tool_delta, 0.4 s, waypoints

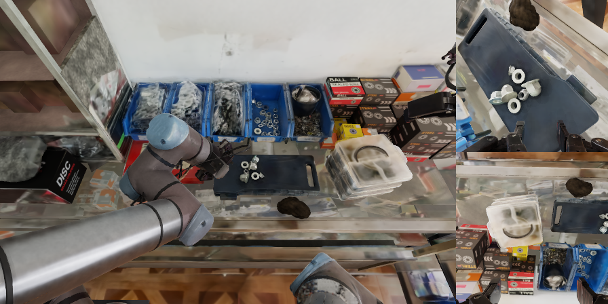R 371 332 291, 2 87 49, -100 2 -1, 87. L -18 652 360, 37 90 23, -64 43 -64, 42. Camera 765, -1 84 54, 100 1 0

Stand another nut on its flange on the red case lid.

L552480529481497447499
